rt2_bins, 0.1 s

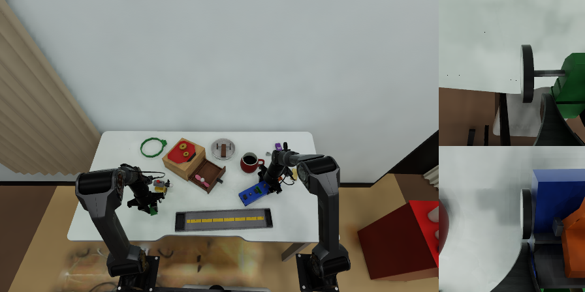R 349 -183 65, -8 15 -99, -88 -47 0, 60. L 228 306 112, -20 -15 -97, 22 -97 10, 26. Camera -110 18 1065, 57 1 -82, 0 -100 -1

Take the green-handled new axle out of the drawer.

0 128 128 128 128 128 128 207 132 133 116 129 135 153 254
